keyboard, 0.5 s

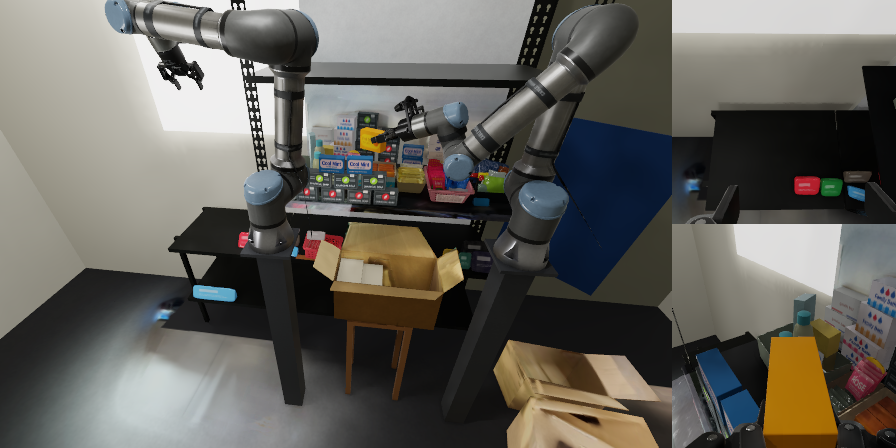R 150 365 1107, -68 42 59, 65 0 76, 39. L -550 216 1243, 8 88 47, 99 -3 -13, 87. Camera 629, 0 56 83, 100 0 0

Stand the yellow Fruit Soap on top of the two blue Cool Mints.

R> a48 f9 s2 k1 q22 x39
